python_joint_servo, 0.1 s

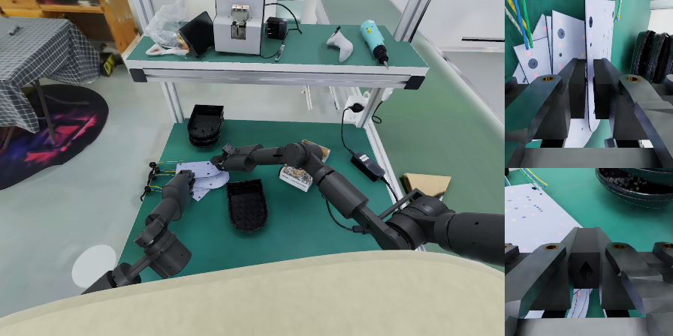R joints -57 96 66 -57 39 42 -39, 682 39 26, 54 61 -58, 75 -66 1, 0. L joints -93 -99 148 -95 45 68 -143, 615 124 30, 81 -11 -57, 57 -7 82, 6. Torso joints 161. Base. Head -8 51. Camera 117 -8 668, 62 -9 -78, -15 -99 0
right.servo_j([-0.996, 1.674, 1.149, -1.001, 0.680, 0.739, -0.687])
right.gripper.move(0.000)
left.servo_j([-1.616, -1.729, 2.578, -1.663, 0.783, 1.188, -2.501])
left.gripper.move(0.006)
torso.move(0.161)
base.move(0.000, 0.000, 0.000)
head.move(-0.141, 0.888)

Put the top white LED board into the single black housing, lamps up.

right.servo_j([-0.997, 1.666, 1.145, -1.037, 0.663, 0.778, -0.661])
left.servo_j([-1.622, -1.732, 2.580, -1.673, 0.776, 1.201, -2.492])
left.gripper.move(0.000)
head.move(-0.138, 0.887)
